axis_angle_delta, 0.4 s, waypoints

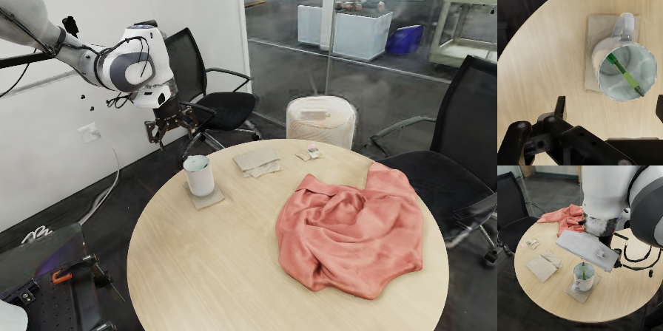R 544 253 217, 2 0 -100, 100 -4 2, 88. Camera 353 -537 722, 38 69 -62, 84 -54 -9

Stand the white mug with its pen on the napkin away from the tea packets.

done
